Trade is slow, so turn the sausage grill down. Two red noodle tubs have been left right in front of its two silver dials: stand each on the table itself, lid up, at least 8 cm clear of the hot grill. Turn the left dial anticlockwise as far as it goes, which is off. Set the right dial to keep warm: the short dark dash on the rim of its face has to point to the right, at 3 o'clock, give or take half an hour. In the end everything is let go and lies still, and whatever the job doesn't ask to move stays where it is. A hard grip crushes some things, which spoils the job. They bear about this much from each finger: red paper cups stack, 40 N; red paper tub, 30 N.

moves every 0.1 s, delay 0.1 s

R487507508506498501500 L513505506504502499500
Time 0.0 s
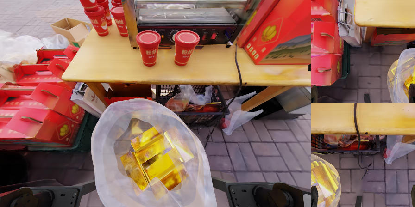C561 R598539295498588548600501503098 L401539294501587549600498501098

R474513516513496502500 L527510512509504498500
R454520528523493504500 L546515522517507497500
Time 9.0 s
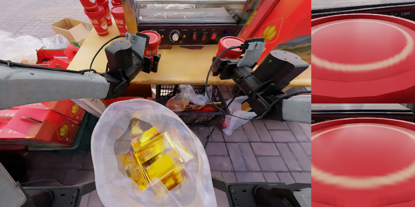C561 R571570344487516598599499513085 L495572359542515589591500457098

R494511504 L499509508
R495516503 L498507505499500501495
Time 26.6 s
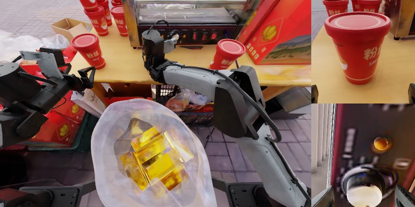C561 R496569381500500600516599501061 L431568331517517597599500483098

R499504503499497509490
R499504503499497504490
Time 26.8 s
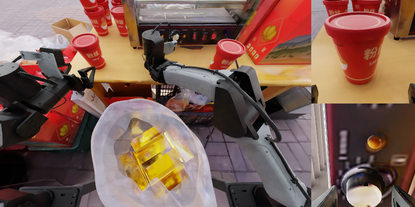C561 R495569381500500600510599501053 L431568331517517597599500483098

R499505503499497502490
R500505502499498500490
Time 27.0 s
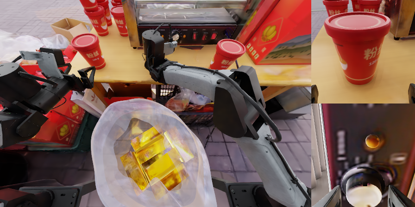C561 R495569382499500600508600501046 L431568331517517597599500483098

R500504502499498499490
R499504501499499499490
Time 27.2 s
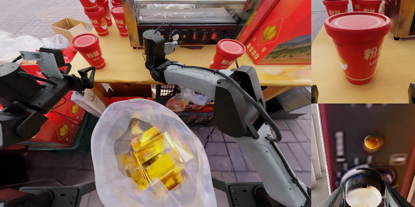C561 R495569382498500600507600500043 L431568331517517597599500483098

R499504501499499499495
R499504501499499499495
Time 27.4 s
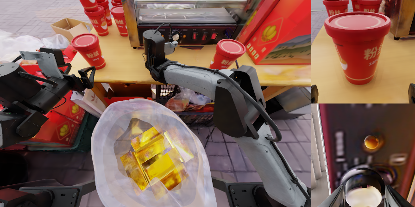C561 R495569382498500600507600500043 L431568331517517597599500483098

R499503501500499477495
R499503501500499456505
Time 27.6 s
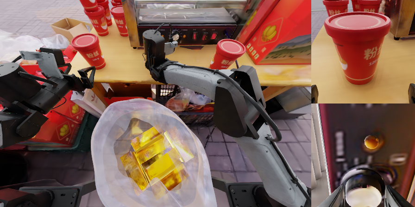C561 R495569382498500600510600500043 L431568331517517597599500483098

R499502501500499437500
R499501501501499427500
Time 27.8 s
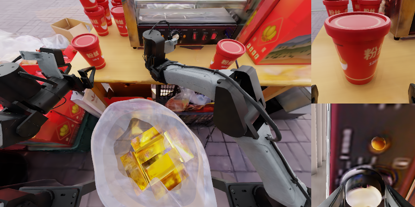C561 R496570382498500600534594501043 L431568331517517597599500483098

R499501501501499422500
R499501501501499419500
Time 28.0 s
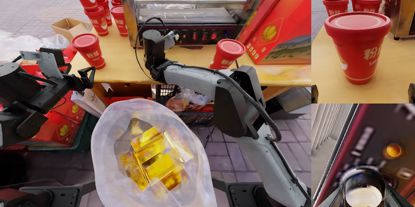C561 R497570382498500600564577501043 L431568331517517597599500483098

R499501501501499418500
R499500501501499418500
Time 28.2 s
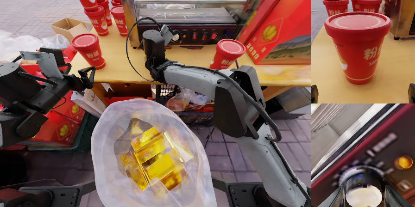C561 R497569382498501600587549501043 L431568331517517597599500483098

R499500501501498418500
R498500501501498418500
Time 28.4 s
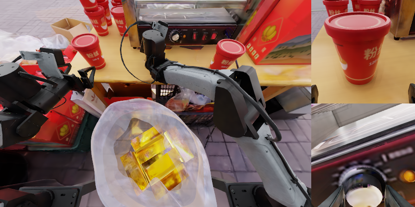C561 R498569382499501600599513501043 L431568331517517597599500483098

R498500501501498418500
R498500501501498418500
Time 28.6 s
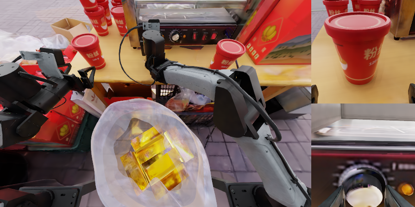C561 R498568382499502600597475501043 L431568331517517597599500483098

R498500501501498418500
R497500501501498419500
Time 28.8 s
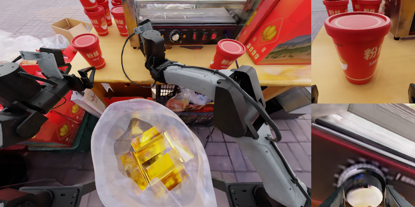C561 R498568382500502600581441501043 L431568331517517597599500483098

R497500501500497419500
R497501501500497419500
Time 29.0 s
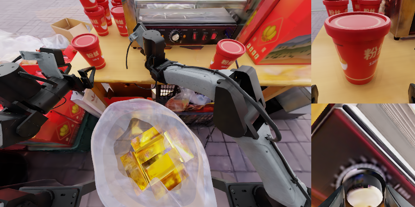C561 R498567382501502600554416501042 L431568331517517597599500483098

R497501501500497440500
R497501501500497460500
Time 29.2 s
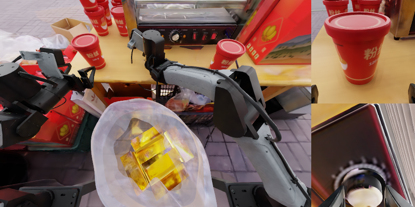C561 R498566382501501600526403501042 L431568331517517597599500483098

R498502502499497475524
R499502502499498483525
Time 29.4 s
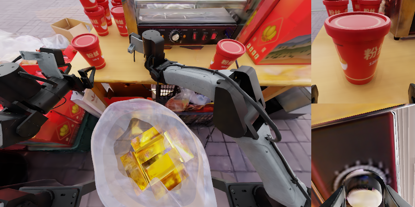C561 R497566382499502600512401502051 L431568331517517597599500483098

R500501501500499490514
R499498499501500495500
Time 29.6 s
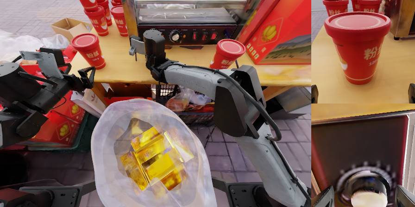C561 R497567383498503600506400503065 L431568331517517597599500483098

R498497498
R499497498
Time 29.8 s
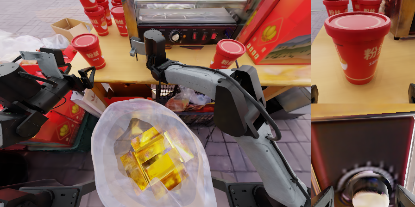C561 R497567383498503600503400503065 L431568331517517597599500483098

R499496495
R500495492
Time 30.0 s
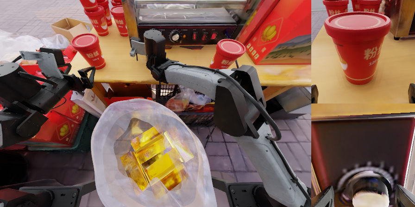C561 R497567383498503600502400503065 L431568331517517597599500483098

R501495488
R503492483
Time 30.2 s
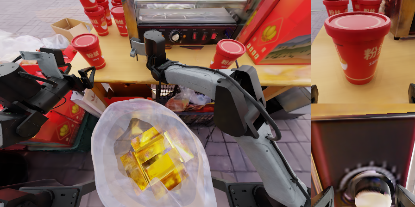C561 R497569382498503600502400503065 L431568331517517597599500483098

R502489477
R500488473
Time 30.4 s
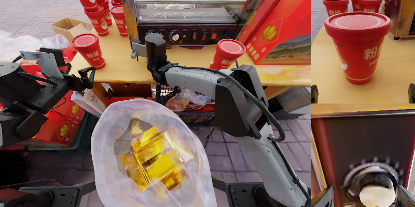C561 R498569380497503600502400503066 L431568331517517597599500483098

R500487470500502524500
R501486468500502546500
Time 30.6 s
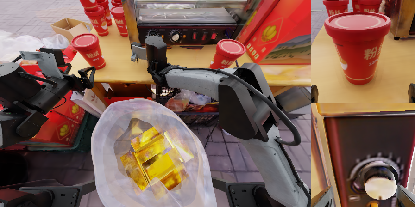C561 R497570377496504600503400504065 L431568331517517597599500483098

R503486467499503565500
R502489468499503575500
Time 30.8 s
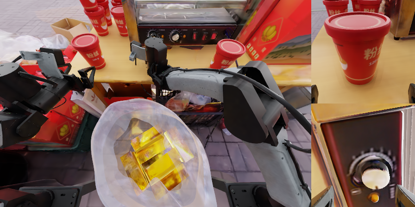C561 R498568373496503600528404504065 L431568331517517597599500483098

R501492476498503580500
R501494483498502582500
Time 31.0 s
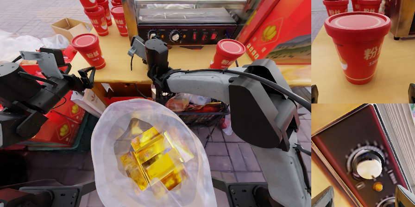C561 R498568370496502600559420504064 L431568331517517597599500483098

R502494489497502583500
R504492491497502583500
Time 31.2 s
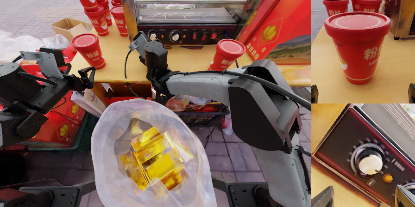C561 R498571369495503600584447506065 L431568331517517597599500483098

R504487493499503562500
R504487493500503540500
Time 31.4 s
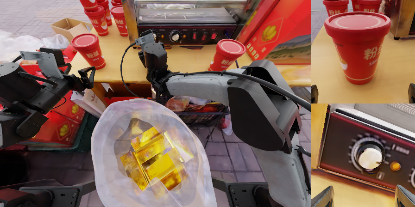C561 R498572369495503600597478506065 L431568331517517597599500483098

R504486493500503523500
R504486493501503514500
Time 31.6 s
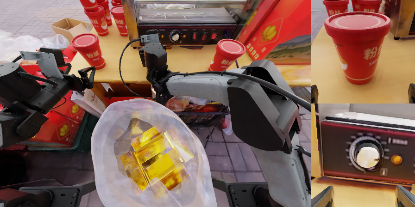C561 R498572369495503600599489506065 L431568331517517597599500483098

R504486493501503509500
R504486493501503507500
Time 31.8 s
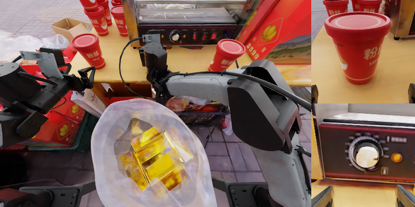C561 R498572369495503600600493505065 L431568331517517597599500483098

R503486494501502505500
R503484496502502504500
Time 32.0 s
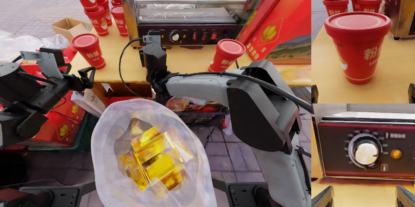C561 R498573367496504600600495504065 L431568331517517597599500483098

R504483498502501502500
R503487499
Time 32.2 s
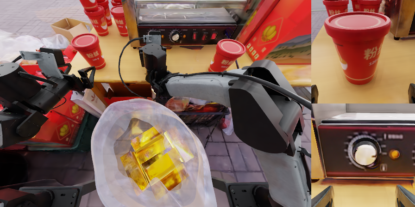C561 R498570367497502600600498503065 L431568331517517597599500483098

R502495500
R500502501
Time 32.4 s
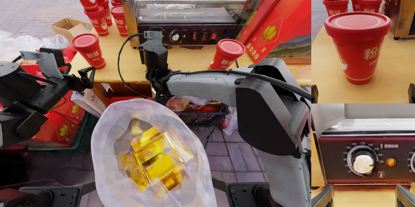C561 R499567367497501600600499503065 L431568331517517597599500483098

R500506501
R500506501
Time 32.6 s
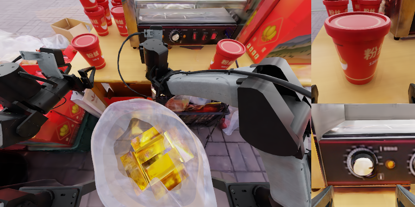C561 R499567367497501600600499503065 L431568331517517597599500483098

R500506501
R500506501
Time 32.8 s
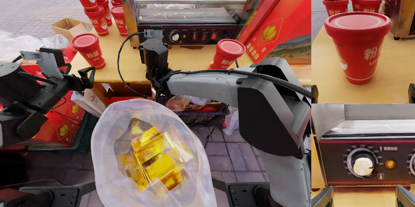C561 R499567367497501600600499503065 L431568331517517597599500483098

R500506501
R500505501
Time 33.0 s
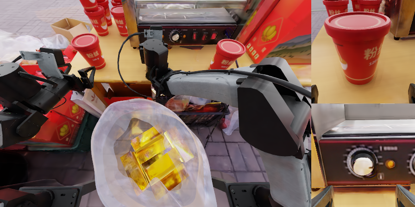C561 R499567367497501600600499503065 L431568331517517597599500483098

R499505501
R499505501
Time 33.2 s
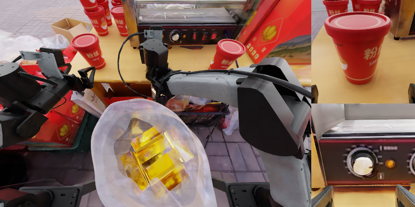C561 R499567367497501600600499503065 L431568331517517597599500483098

R499505500
R499505500
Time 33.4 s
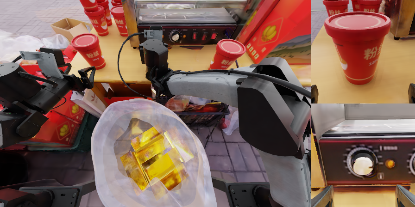C561 R499567367497501600600498503065 L431568331517517597599500483098

R499504500
R499504501
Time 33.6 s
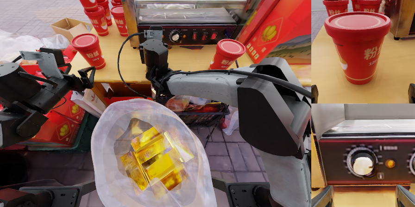C561 R499567367497501600600498503065 L431568331517517597599500483098

R499504500
R499504501
R499504500
R499504500
R499504500
R499504501
done
